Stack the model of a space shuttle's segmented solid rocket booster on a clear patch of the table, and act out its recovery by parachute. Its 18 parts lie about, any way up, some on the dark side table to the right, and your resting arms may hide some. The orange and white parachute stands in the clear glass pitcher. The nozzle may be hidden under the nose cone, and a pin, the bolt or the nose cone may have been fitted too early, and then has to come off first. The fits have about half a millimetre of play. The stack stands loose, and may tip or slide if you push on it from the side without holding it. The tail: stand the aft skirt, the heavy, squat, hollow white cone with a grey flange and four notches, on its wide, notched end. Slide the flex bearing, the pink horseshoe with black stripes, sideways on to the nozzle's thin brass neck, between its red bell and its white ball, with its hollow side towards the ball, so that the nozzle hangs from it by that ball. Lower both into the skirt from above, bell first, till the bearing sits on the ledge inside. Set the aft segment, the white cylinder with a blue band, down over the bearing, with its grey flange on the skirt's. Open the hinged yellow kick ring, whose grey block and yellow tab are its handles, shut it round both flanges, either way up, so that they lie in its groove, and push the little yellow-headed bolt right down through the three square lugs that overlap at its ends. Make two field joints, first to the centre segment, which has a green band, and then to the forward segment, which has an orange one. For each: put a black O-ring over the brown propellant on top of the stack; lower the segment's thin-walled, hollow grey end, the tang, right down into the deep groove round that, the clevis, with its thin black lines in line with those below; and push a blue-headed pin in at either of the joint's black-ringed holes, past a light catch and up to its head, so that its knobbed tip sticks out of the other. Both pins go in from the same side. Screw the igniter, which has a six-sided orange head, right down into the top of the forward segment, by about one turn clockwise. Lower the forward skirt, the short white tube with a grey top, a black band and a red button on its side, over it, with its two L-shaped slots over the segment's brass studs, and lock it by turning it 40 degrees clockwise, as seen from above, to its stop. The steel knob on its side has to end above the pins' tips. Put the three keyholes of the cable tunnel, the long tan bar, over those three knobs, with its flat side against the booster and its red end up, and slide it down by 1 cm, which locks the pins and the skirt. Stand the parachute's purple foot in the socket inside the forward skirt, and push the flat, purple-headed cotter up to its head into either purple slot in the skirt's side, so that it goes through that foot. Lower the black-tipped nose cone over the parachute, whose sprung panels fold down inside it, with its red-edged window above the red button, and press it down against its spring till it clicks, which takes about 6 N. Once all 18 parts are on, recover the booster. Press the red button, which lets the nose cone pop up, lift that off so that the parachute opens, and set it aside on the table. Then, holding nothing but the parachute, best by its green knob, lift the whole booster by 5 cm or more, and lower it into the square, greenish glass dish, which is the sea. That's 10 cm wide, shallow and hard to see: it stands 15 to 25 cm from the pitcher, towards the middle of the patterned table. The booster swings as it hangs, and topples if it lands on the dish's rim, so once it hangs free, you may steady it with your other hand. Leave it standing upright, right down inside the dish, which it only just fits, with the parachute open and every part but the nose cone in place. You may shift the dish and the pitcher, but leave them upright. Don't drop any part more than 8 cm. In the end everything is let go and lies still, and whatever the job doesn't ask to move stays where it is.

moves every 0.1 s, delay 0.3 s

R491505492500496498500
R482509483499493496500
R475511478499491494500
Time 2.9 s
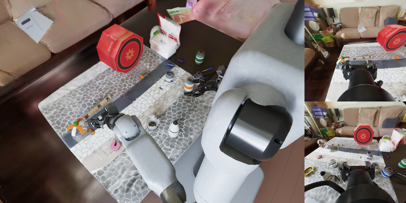C555 R543708419428558539549502587088e673631357 L434708378444559558572502569088e528660261

R473512477499490494500e489520526
R472511477499489495500e487521528
R483508486499493496500
R483508485499493496500
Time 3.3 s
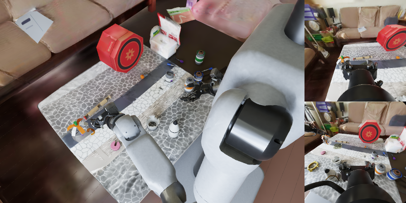C555 R533713410429565528537500593088e669637363 L434708378444559558572502569088e528660261

R478512480499491495500
R473512477499490495500
R483508486500494496500
R482508485500493496500e484514518
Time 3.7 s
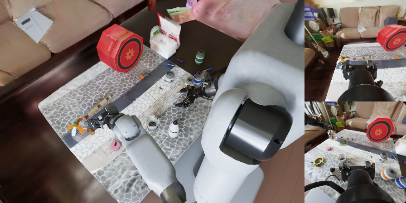C555 R525717402431570519525499597088e663644370 L434708378444559558572502569088e528660261

R478512479499491494500e479517530
R475511480499490495500
R483508487500493496500e475500589
R488508492502493496500
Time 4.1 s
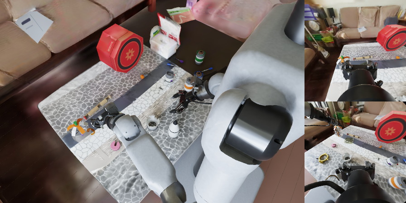C555 R518721395434574512516499599088e656649381 L434708378444559558572502569088e528660261

R486507485500494497500
R487506490500495497500e471498542
R490506493500495497500e474496535
R492504496501496498500
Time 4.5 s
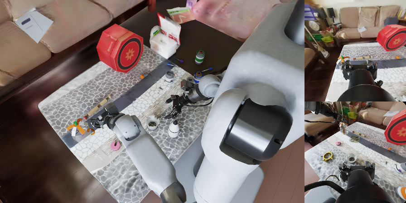C555 R512724389437578505507499600088e646650406 L434708378444559558572502569088e528660261

R495503497
R497503496500498499500e487497515
R496503496500498499500e485496519
R494503498501498499500
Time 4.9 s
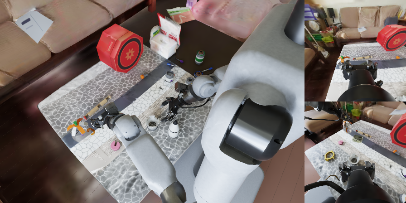C555 R509725386439580502502500600088e636650418 L434708378444559558572502569088e528660261

R495504496500498498500
R496503495e485497514
R497501498e489495514
hold
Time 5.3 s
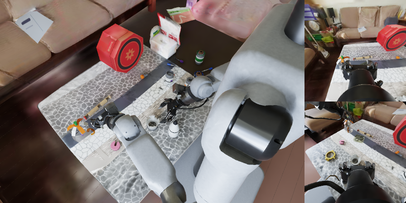C555 R507726385441581500500499600088e632649421 L434708378444559558572502569088e528660261

R501501501
hold
hold
hold
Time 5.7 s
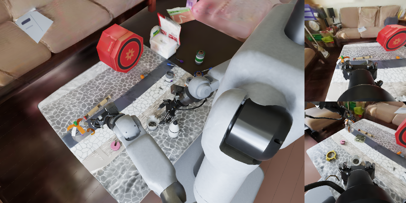C555 R506727384441581500499500600088e628649424 L434708378444559558572502569088e528660261

hold
R493510502500498500500
R487518503
R487518504
R490515500e479497513
R491513500500499500500e478494516
R492511504
R497508501
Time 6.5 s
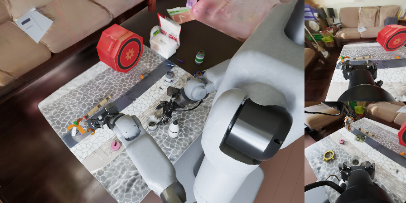C555 R502733384441581498498501600088e624649425 L434708378444559558572502569088e528660261

R497505498
R495505498e486495510
R494506499e483494512
R495505501
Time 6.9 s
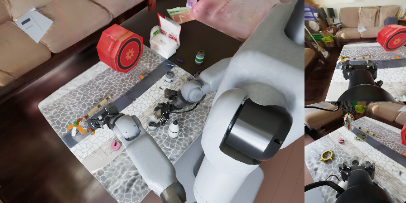C555 R500736386441581499497500600088e619648429 L434708378444559558572502569088e528660261

R496506500
R497504498
R498502499500500500460e492496506
R499500499500500500460e493496506
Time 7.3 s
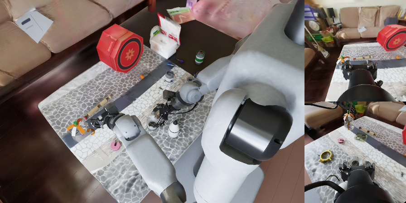C555 R498739385441581499497499600088e615647431 L434708378444559558572502569088e528660261

R499499501501499500460
R499500501500500500460
R499500501500500500460
hold
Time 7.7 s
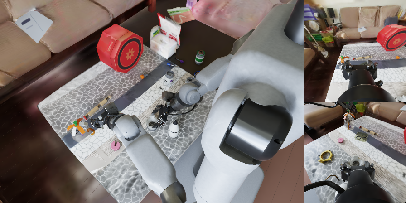C555 R498739385441581498497500600080e613646432 L434708378444559558572502569088e528660261

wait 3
R499485501 L509500501505500494500
R499471501 L519501502510500489500
R494462502490504502490 L529501500517500483500
R492464503481508503490e510480520 L536501500521500478500e515492479
R492469513477511503490e514476521 L537502497521499476500e513490477
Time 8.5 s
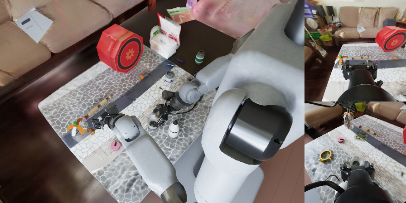C555 R499736386443582499497499600080e614644434 L438708379449559562573491568088e530659259

R491470514475511504490 L537502497520500476500
R493473514474512505490 L538504497521500476500
R494476515474513505490 L537505497521499476500
R497480513474512506490 L538506497521499475500e512494489
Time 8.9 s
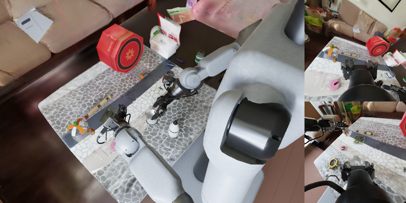C555 R496723389439577481510532594080e620638439 L455707382469550581562447557088e537657253

R496480513474512508490 L538506498521499475500e507494489
R497485514475513508490 L542509499520501476500
R497487513475513509490 L544509500521501476500
R498489512475512511490 L539508500518500478500
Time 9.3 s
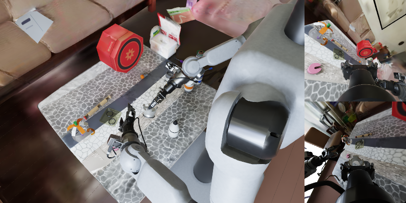C555 R494713394427558464522570568080e629634440 L473705382483525595534411530088e544656251

R499492513476512511490 L534509500515500480500e499500501
R498495511476513512490 L525505501511501486500e491499497
R497496510476513514490 L519507501506502491500
R498501508480511512490 L508502502504501496500
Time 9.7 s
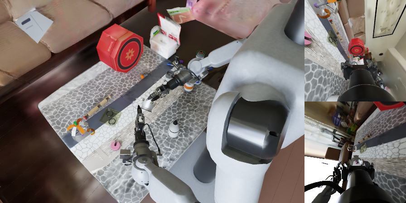C555 R493708399413531462518592534080e633637435 L486706383487503599506400504088e547656251

R498502508483510510490e496525473 L504501501
R498500506488507508490e496519477 Le487496493
R499500503491505506490 L502500501e485495492
R499499503496502503490 L503501502
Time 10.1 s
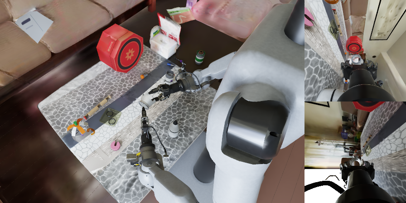C555 R492707402405507470505600506080e633644427 L489707383488499599500400499088e544655250

R499497500 L503500502
R499496499
R498495499
R498495499
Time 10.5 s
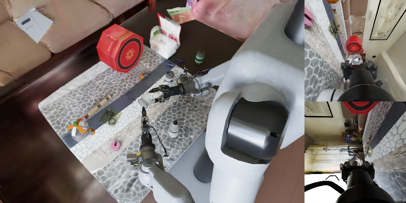C555 R492708404404503473502600501080e632648423 L490707383489499599500400499088e542655249

R498495499
R498495499
R498495499
R499495499
R499496499
R500498499
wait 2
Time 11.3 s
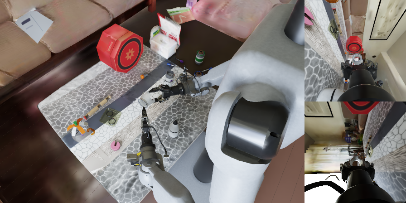C555 R492707403404502472502600501080e632648423 L490707383489499599500400499088e542655250

L497501511500499500500
L494502520
L495502522500499499500
L496502517
L498502514e491503507
L499502512e489502504
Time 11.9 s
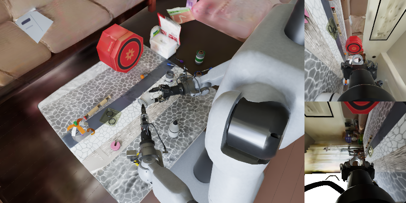C555 R492707403404502472501600501080e632648423 L488707389487499599500400499088e541657253

L501503507
L500503506
L499502506
L499501508
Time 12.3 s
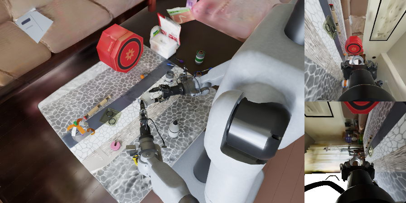C555 R492707403404502472501600501080e632648423 L487707394487499599500400499088e538658256

L500501508
L500502508
L500502505e493500501
L500502502500500500460e493499499
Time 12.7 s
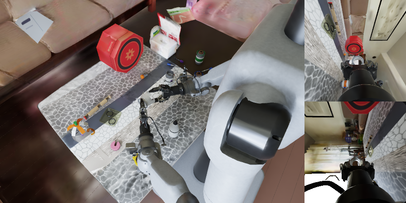C555 R492707403404502472501600501080e632648423 L487707396487499599500400499088e537659257

L501503500499500500460
L501502500500500500460
L501501500500500500460
L501501500500500500460
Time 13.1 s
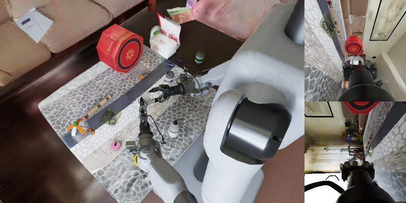C555 R492707403404501472501600500080e632648423 L486707397487499599500400499064e536659258

L501501500500500500460
hold
hold
hold
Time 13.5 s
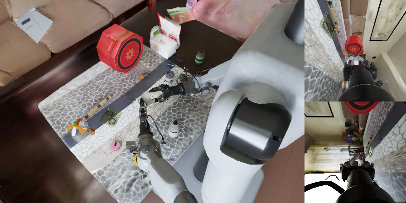C555 R492707403404501472501600501080e632648423 L487707397487499599500400499064e536659258

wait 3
R499500500499500500514
R500500500499500500509 L500499500
R516500505500500500508
R533501510 L499497500
R543503512502500500500 L498498500
R541504509503499499500 L498497500
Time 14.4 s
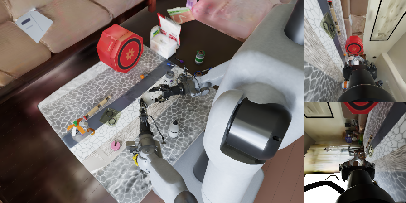C555 R493706404404501472501600499088e634646424 L487707397487499599500400499064e536659258

R535509499511495501500 L498497500
R529512491520491503500 L498497500
R524517483527487504500 L497497502496501504490
R521519482531485506500e500496505 L497497504491503508490e485493490
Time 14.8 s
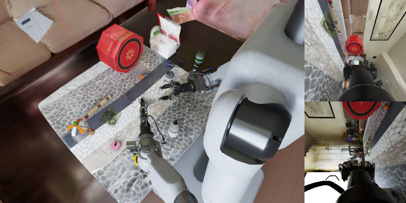C555 R510707406405501468498599511088e641641427 L487708397487500599500400500064e535659257

R518518482531485506500e501496504 L496493506487506513490e478490486
R519519482531486506500 L497491510484509517490
R519517481531486506492 L496490512483510519490
R519517480531485506493 L497491513484509519490
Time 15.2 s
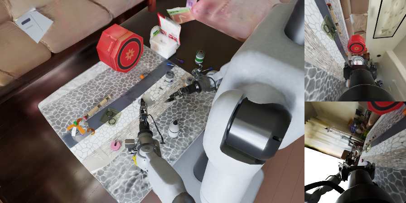C555 R518714399412509453485587546088e642638429 L487711398491513599510402514064e531657255

R519515479531485506495 L499495513485509520490
R518515479531485507500 L500498514485510520490
R519514477531484507500 L500502514485509520490
R518514478530485507500 L499503514486509521490
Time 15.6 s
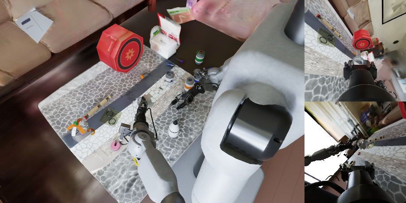C555 R526721392422526444465556575081e644633433 L486712401497538592540416536064e522655253

R516511481526487506500 L502506513486510522490
R514510482523488505500 L502508514487509522490
R512508486516492503500 L503510515488509522490e476500522
R508505489510495502500e506498497 L505513515488509522490e475499524
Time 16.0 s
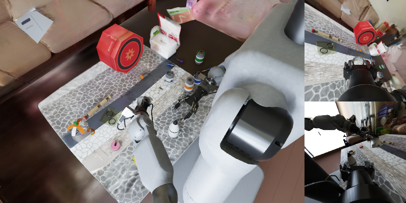C555 R534728384431546444442512581081e646628436 L485719404492560579571447547064e513655260

R506504495506497501500 L503515513488509523490
R502501499 L504518512489509523490
R501501501 L504520510492507517490
R502503501 L502522507494505512490
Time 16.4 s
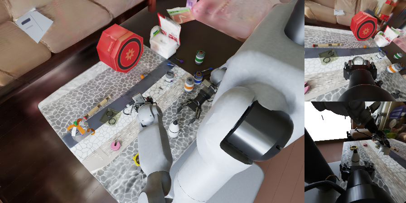C555 R536730380433551445437500577081e648627436 L486726408480570569588483544064e506656268

R502503502 L498523503497502507490e491499513
R502503502 L498523502e492499510
R502503502 L497514500
R502502501 L497503501
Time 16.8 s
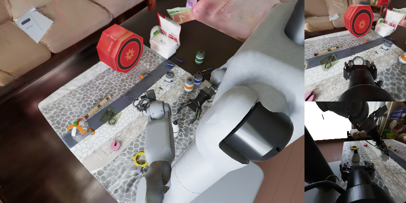C555 R536730380433551446437500577081e648627436 L487736410474571565592499539064e505657274

R502502501 L498496504
R501502501 L498495504
R501502501 L498496503
R501502501 L498496503
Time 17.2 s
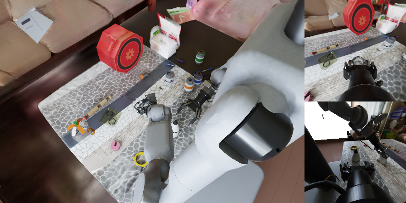C555 R536730380433551446437499577081e648627436 L487739410473572565592499539064e503657276

R501502501 L498496503
R501501501 L498496503
L498496503
L498496503
L498497502
L498498501
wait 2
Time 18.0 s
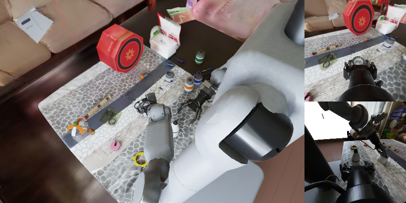C555 R536730380433551446437499577081e648627436 L487738411473571565592499539064e503657276

L499502500
L499504500
L499506499
L500506499
L501507499
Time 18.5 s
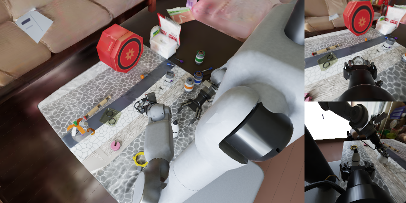C555 R537730380433551446436499577081e648626436 L486738411473571565592499539064e503657276

L502507500e495498503
L503505500e495498502
L503504498
L502504497
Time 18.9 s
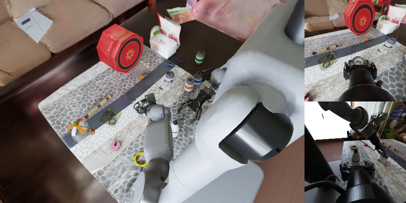C555 R537730380433551446436499577081e648626436 L486740411473570566592499540064e503657277

L502504497
L502504497
L502504497
L502504497
L502504497
L502504497
L502504497
L500500500
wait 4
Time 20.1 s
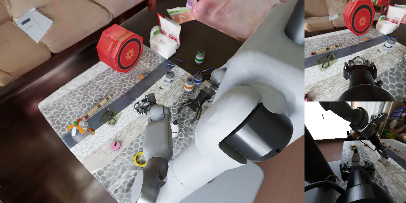C555 R537730380433551446436499577081e648626436 L486740411473571565592499539064e502656277

R491508493 L500500500501500500525
R482515486 L500500500501500500525
R480515484 L504488487500500500522
R486513489 L509476476500500500508
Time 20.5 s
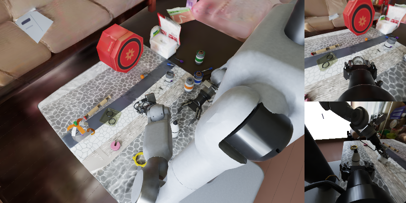C555 R536731380434552446436499577081e647628435 L486740411473571566592499539065e502656276

R488512491 L497480462502497501500
R487511490 L482490453503493501500
R492506495500500499460 L470501442502491502500
R497503499500500499460 L468502442503491502500
